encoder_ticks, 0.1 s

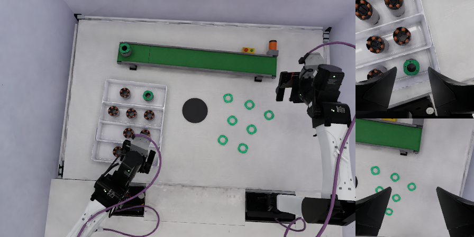R joints -1 95 88 -44 -3 -6, 418 -307 209, 63 4 -78, 9 -100 2, 93. L joints -33 36 26 -40 -8 -10, 168 217 91, 62 -23 -75, -34 -94 1, 66. Camera 159 77 1064, 15 1 -99, 5 -100 0
2036,3130,3050,1543,2013,1984,93,1670,2455,2347,1592,1961,1931,66

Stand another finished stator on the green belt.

2036,3130,3050,1543,2013,1984,93,1668,2457,2351,1577,1956,1930,66
